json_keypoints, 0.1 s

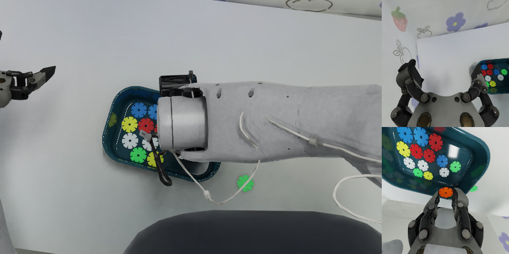R 323 42 107, 0 4 -100, 12 -99 -4, 30. L 458 347 219, 79 -21 -57, -27 -96 -2, 121. Camera 187 30 1020, 19 1 -98, 5 -100 0
{"right": {"points": [323.5, 37.1, 226.6, 320.4, 66.8, 107.7, 326.5, 17.3, 105.7]}, "left": {"points": [362.9, 372.6, 287.8, 438.8, 279.7, 217.4, 476.9, 415.0, 220.3]}}

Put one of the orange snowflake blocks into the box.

{"right": {"points": [335.7, 69.8, 217.4, 334.3, 91.9, 97.9, 337.6, 53.3, 97.0]}}
